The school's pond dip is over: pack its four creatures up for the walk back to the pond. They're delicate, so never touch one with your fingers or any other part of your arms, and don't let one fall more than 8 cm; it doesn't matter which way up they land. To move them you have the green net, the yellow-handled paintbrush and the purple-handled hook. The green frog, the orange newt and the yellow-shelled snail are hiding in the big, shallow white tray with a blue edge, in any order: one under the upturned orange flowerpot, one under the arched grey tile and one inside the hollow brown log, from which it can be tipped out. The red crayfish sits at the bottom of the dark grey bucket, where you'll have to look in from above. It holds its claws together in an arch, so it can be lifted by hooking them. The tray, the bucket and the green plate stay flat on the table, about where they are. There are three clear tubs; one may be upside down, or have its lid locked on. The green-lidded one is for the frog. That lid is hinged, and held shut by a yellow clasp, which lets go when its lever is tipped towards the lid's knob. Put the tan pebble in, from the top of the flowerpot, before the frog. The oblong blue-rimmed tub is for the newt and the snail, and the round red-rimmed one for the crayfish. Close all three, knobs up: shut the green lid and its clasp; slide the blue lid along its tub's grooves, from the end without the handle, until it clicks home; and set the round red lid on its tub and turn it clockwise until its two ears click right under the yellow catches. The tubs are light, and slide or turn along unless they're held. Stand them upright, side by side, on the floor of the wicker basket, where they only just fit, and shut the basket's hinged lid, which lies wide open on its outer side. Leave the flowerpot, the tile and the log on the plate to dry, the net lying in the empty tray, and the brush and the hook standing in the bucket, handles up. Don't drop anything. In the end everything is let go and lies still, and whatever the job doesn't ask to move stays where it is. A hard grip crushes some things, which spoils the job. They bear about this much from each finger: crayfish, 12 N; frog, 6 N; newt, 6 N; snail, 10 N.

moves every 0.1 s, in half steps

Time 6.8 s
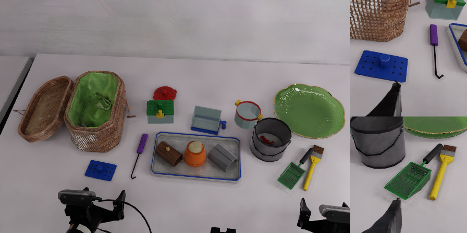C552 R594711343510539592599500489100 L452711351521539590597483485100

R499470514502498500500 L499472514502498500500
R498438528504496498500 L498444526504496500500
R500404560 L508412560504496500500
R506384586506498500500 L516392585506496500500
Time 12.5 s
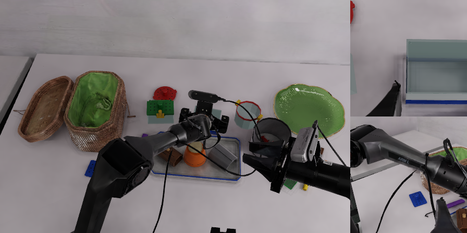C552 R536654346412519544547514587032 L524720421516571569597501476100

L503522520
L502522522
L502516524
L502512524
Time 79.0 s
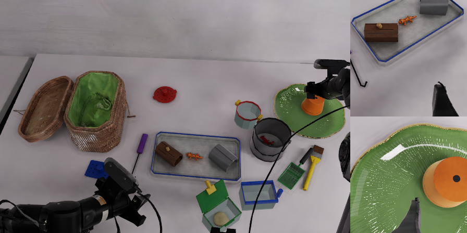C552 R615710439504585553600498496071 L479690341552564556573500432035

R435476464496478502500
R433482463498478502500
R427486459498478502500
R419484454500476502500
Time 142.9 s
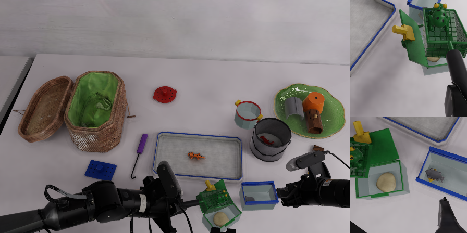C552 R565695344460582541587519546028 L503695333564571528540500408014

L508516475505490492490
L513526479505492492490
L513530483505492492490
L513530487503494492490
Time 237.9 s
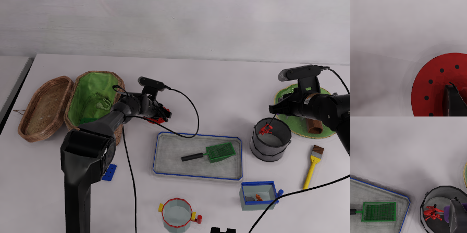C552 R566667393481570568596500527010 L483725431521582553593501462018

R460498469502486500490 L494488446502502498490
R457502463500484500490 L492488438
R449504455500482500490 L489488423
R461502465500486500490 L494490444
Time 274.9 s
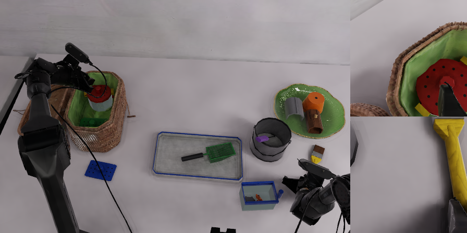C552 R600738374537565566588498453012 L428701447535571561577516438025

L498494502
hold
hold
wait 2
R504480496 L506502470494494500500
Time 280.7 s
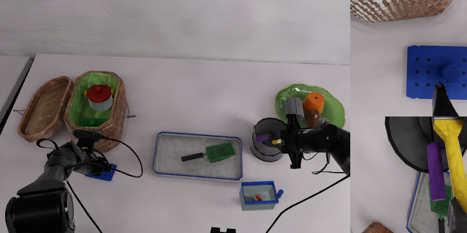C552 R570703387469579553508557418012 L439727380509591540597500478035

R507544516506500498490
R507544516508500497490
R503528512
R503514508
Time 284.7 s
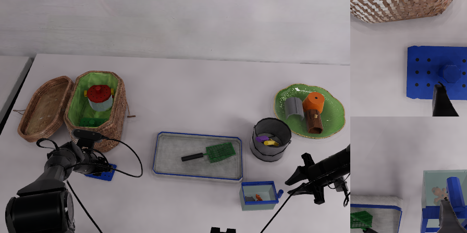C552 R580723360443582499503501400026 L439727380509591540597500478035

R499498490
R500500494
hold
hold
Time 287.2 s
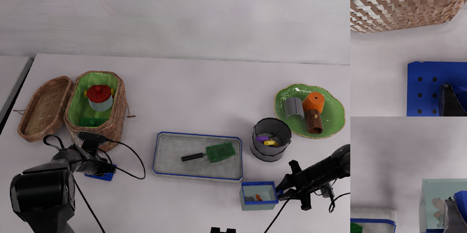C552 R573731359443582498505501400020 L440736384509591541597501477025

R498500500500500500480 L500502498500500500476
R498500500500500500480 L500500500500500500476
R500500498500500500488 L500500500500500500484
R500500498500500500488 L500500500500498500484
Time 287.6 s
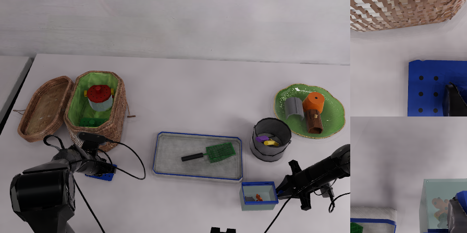C552 R573731359443582498505501400013 L440736384509591541597501477018

R500500500500500500488 L500500498500500500484
hold
hold
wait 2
R488488497500502500490 L506472498
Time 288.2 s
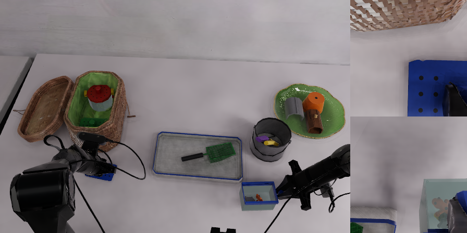C552 R573731359443582498505501400013 L440736384509591541598501478018

R478474496500506500490 L510442495
R480476495 L510446497
R460480495502510500490 L533458490
R439486492502514502490 L557470482
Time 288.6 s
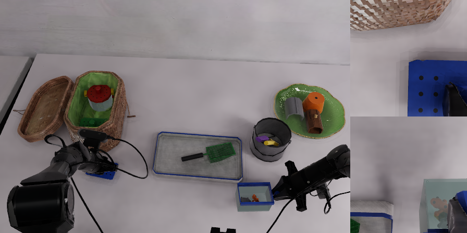C552 R568730357443582498503500400013 L443730382509591540597501477018

R443488494502514502490 L553476484
R440488496502518502490 L556484476502502500490
R432488497504520502490 L564486472
R442488500504516502490 L554486476
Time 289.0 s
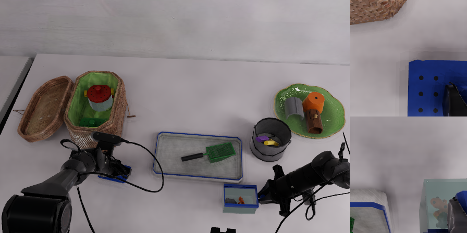C552 R558730354444583502495500400013 L453728377509591540597501476018

R438488498504518502490 L557484478
R430488497504520502490 L564484475500500498490
R442488498504518502490 L553486478
R438486498502518504490 L554486476
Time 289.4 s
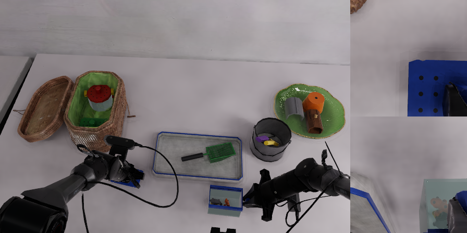C552 R548730352445583507488500401013 L463727373510591540597500475018

R432484499502520504490 L562482476
R440484502504516504490 L553482480
R438486500504518504490 L557480482
R432488499504518504490 L567478481506500500490
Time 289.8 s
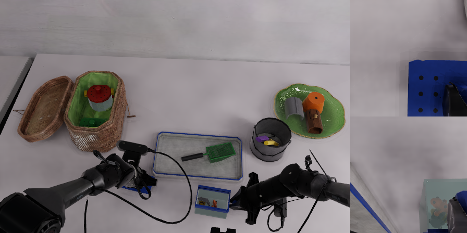C552 R538730350446583511481501402013 L473726368510592539597501475018

R444488502504518504490 L557478488
R464496504502514504490 L557480486
R483504509502508504490 L555482486
R493508511 L557484484
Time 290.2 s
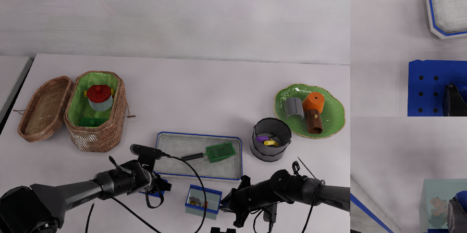C552 R533731350446583515475501403013 L482724364510591540597501474018

R495504508 L538486493
R496500506 L532486496
R498500504 L530486498
R498500504 L530488496502500500490
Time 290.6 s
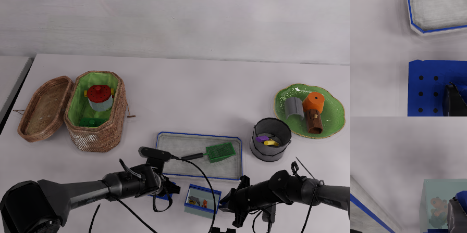C552 R532731350445582515474501403013 L487724362510591540597501474018

R498500504 L526488498
R498500504 L522488498
L522488500
L520488501
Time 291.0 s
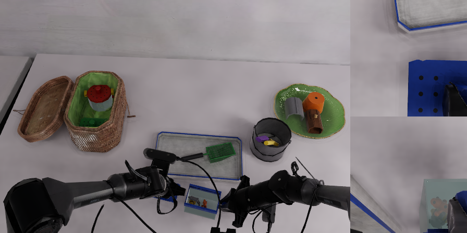C552 R532731350445582515474501403013 L491723361510591540597500474018

L520488501
L518488503
L512490505
L509490507
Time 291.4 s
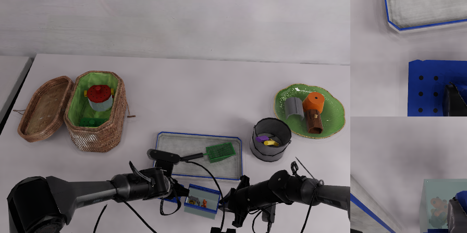C552 R532731350445582515474501403013 L493723360511591540597500474018

L505490508
L505490508
L505490508
L507490508
L504492506
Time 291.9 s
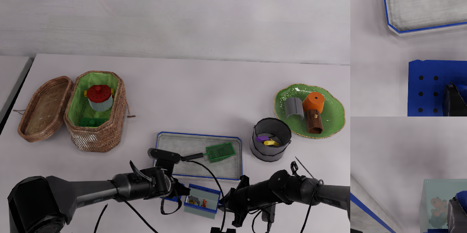C552 R532731350445582515475501403013 L493722360511591541597500474018

L502496504
hold
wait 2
L508500497
L516498495498502500490
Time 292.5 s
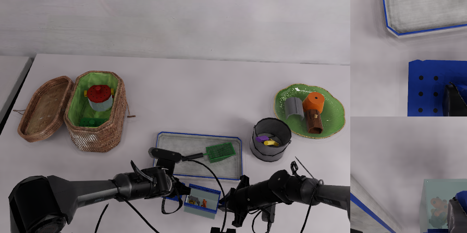C552 R532731350445582515475501403013 L494722361510590541597501474018

L520498493
L518500495
L512504493
L508506495
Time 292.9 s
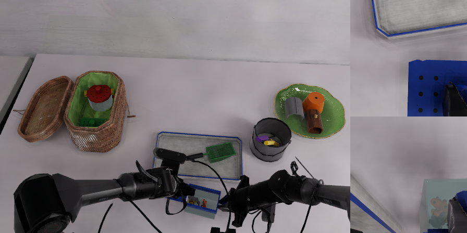C552 R532731350445582515475501403013 L497722360511591541596501473018

L508506495
L508506497
L512502495
L516500495
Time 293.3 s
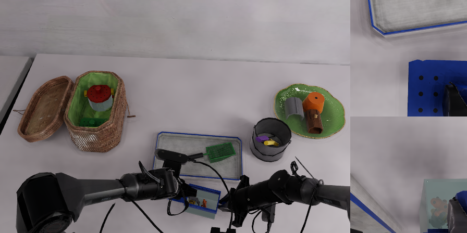C552 R532731350445582515475501403013 L498722360511591541596501474018

L514500495
L508500497
hold
hold
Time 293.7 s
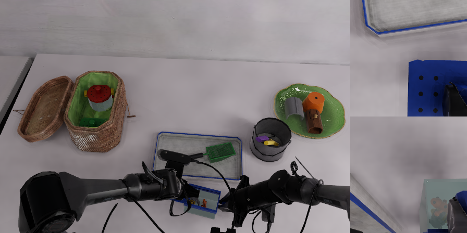C552 R532731350445582515475501403013 L499722359510591540596501474018

hold
L514502495500500500507
L526502492
L537502489500498498514
L541502487500498498505
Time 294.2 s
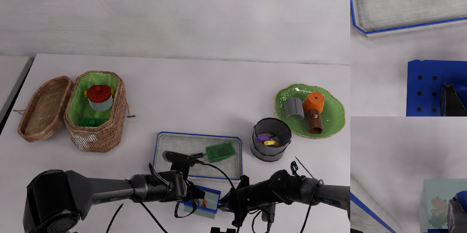C552 R532731350445582516474501403013 L504723358511591541597500474025

L547502485
L551500484500500500495
L535500490
L530500492
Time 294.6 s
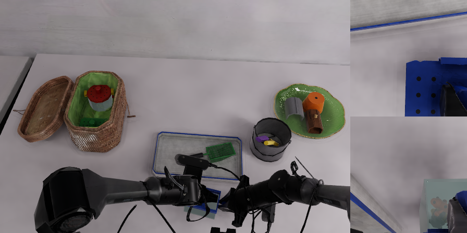C552 R532731350445582516474501403013 L512723356511591541596500474022

L528500492
L529500490
L522500492
L518500495
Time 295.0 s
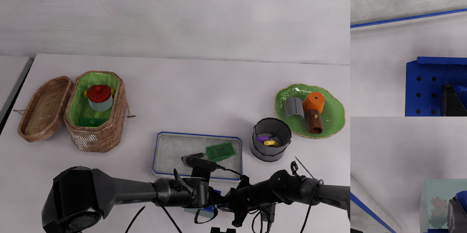C552 R532731350445582516474501403013 L516723355511591541596500474022

L514500495
L510500497
L514498495
L518498493
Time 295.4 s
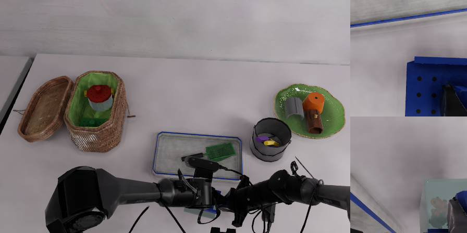C552 R532731350445582516474501403013 L517723354508591541597502475022

L520498493
L518498495
L516498495
L508498497498502496494
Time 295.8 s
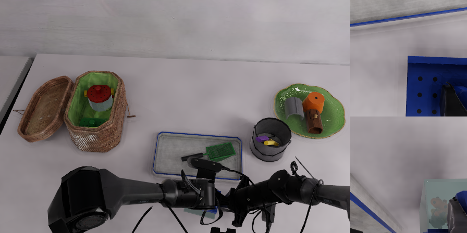C552 R532731350445582516474501403013 L518723354508591541597503475021

L502498500498500496494
L500500500498500496481
L502500498498500496483
L502500498498500496484
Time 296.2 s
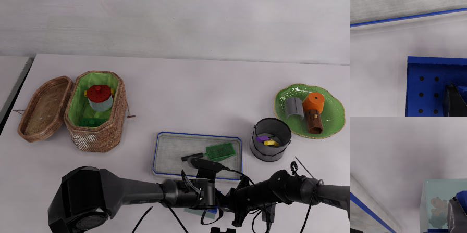C552 R532731350445582516474501403013 L518723354508591541597503475018

L502500498498500496484
L502500498498500496484
hold
hold
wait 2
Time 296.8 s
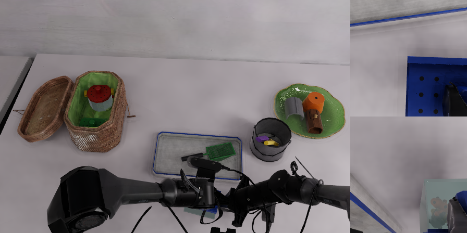C552 R532731350445582516474501403013 L518723354509591541597502475018

hold
hold
hold
R500500500500500500516
R500500500500500500516
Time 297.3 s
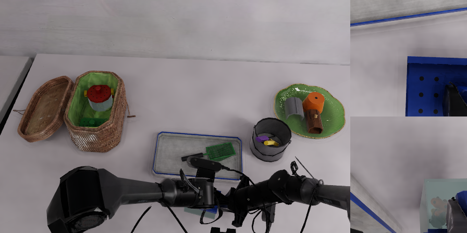C552 R532731351445582516474501403020 L518723354510591540597501475018

R522480496500500500513
R539458491
R553442484
R559438478
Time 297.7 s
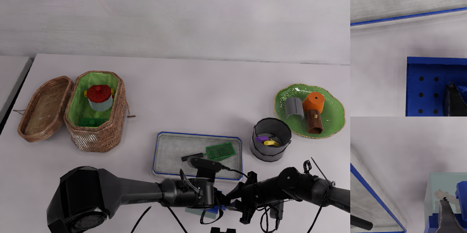C552 R538725351445582517474503404028 L519723354510591540597500474018

R561438478 L496468502
R561438478 L494436502
R539456483 L477424520502498500490
R519474489 L456422537506496500490
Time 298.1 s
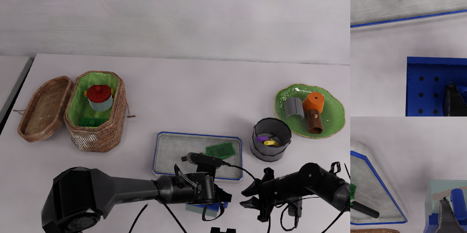C552 R546718349445582517474502403028 L518716354511591539597499474018

R507488491 L447432548506496500490
R504490494 L440442554506496502490
R502490494 L436448555506496502490
R502490494 L432452557508496501490
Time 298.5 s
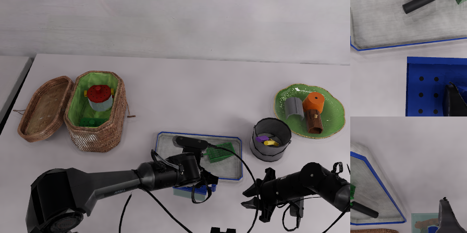C552 R547717348445582516475502403028 L509708362511590542597499477018

R500492496 L451464540506496502490
R500496498 L449466540506498504490
L443464544506498502490
L435458553506496502490
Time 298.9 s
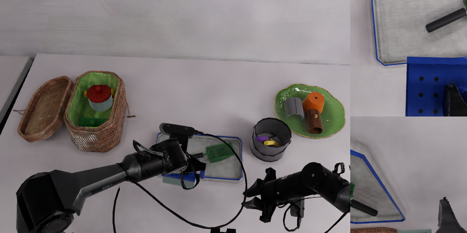C552 R547717348445582516475502403028 L501703369510589544598500479018

L449466540504498502490
L451464540506498502490
L449458544506498500490
L439450552508496499490
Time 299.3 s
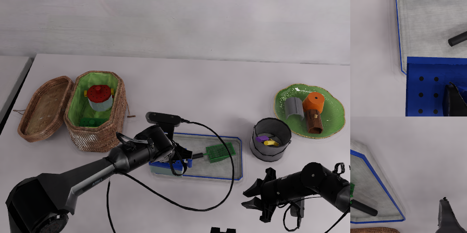C552 R547717348445582516475502403028 L492700376509589545598500481018

L455456541508498499490
L453458543508498499490
L447458548508498499490
L438452556508496499490
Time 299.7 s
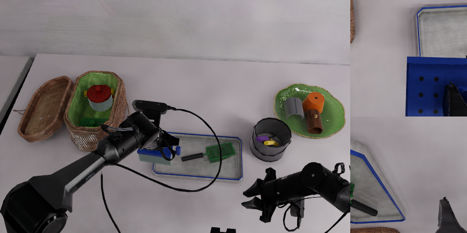C552 R547717348445582516475502403028 L484695383508588547599500483018

L455458541508498499490
L455462543508498499490
L449464548508498499490
L438462558510498499490
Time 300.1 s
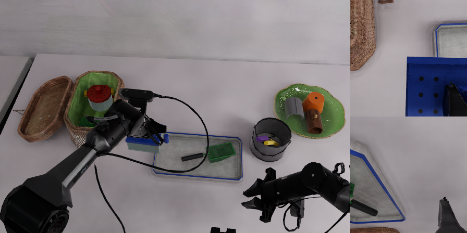C552 R547717348445582516475502403028 L475691390507587549599500485018

L455470547508500499490
L455476549508500499490
L450476556508498499490
L440474564510496497490
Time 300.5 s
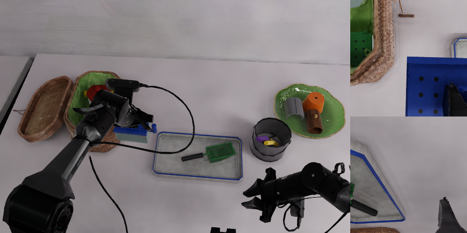C552 R547717348445582516475502403028 L467689397506586550599500487018

L455476551510498499490
L453478551510498499490
L448480556510498499490
L436480567512498499490
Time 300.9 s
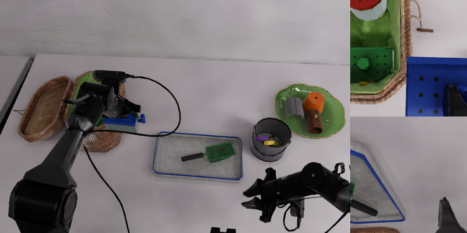C552 R547717348445582516475502403028 L458689404506585552599500489018

L453480551510498499490
L453480551510498499490
L448480556510498499490
L436480565512498499490
